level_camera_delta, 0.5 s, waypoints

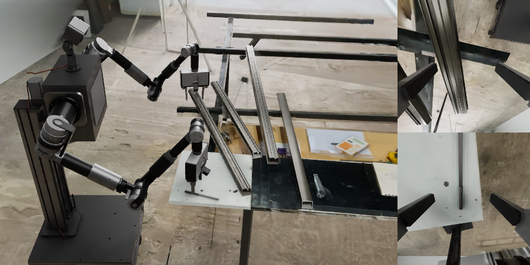R -8 1175 1340, -1 100 0, -32 0 -95, 82. L -22 1174 2056, 0 100 0, -99 -1 -15, 82. Base. Camera 1241, 0 56 83, 100 0 0

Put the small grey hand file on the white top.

R493527507500502499459 L500500500500500500500 B500500500
